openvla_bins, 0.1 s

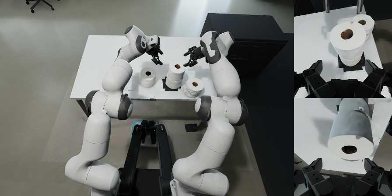R 269 -269 1166, -65 24 72, -11 91 -41, 84. L 104 -280 1162, 64 35 68, -5 91 -41, 85. Camera 1096, 2 -54 -84

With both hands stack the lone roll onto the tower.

117 131 127 130 135 134 252 118 127 128 131 128 132 255
